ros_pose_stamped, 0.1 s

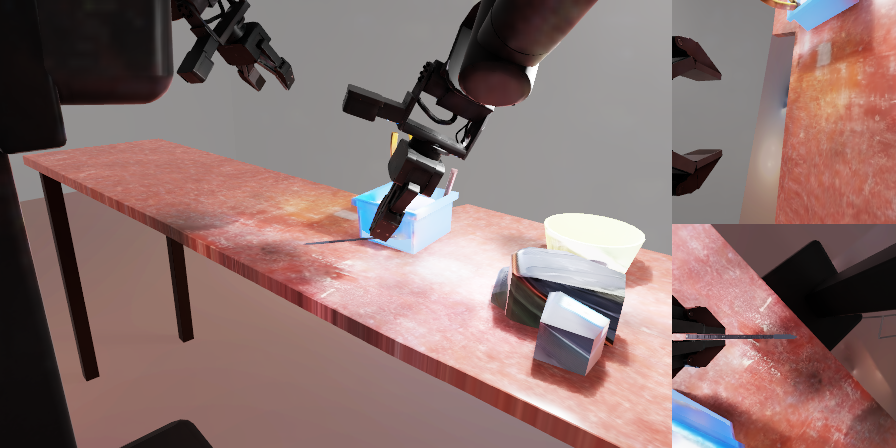R 259 -185 71, -28 31 -91, 65 76 6, 6. L 335 187 232, 67 5 -74, -18 98 -11, 71. Camera -224 -650 337, 60 71 -37, 76 -65 0
right_pose: {position: {x: 0.2593, y: -0.1848, z: 0.0709}, orientation: {x: -0.331, y: -0.919, z: -0.099, w: 0.188}}
right_gripper: {position: 0.0062}
left_pose: {position: {x: 0.3354, y: 0.1871, z: 0.2318}, orientation: {x: -0.106, y: 0.927, z: -0.017, w: 0.359}}
left_gripper: {position: 0.0712}

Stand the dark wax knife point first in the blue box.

right_pose: {position: {x: 0.2681, y: -0.1812, z: 0.1031}, orientation: {x: -0.297, y: -0.941, z: -0.110, w: 0.118}}
right_gripper: {position: 0.0000}
left_pose: {position: {x: 0.3353, y: 0.1870, z: 0.2317}, orientation: {x: -0.106, y: 0.927, z: -0.016, w: 0.359}}
left_gripper: {position: 0.0717}
